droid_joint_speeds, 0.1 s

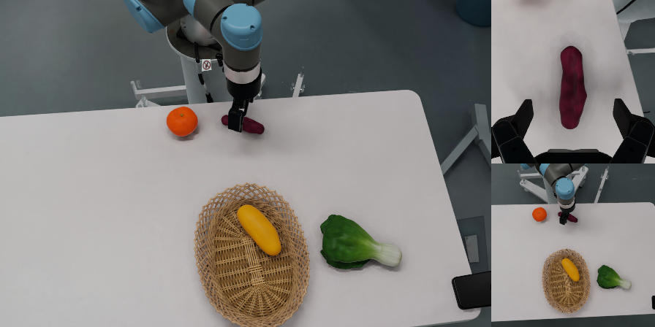R joints 150 -83 -139 -48 90 145, 281 228 50, 0 0 -100, -100 -8 0, 87. Camera 850 452 970, -43 -16 -89, -38 92 2

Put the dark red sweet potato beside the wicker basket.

[-0.01, -0.16, -0.06, 0.22, 0.00, 0.01, 0.21]
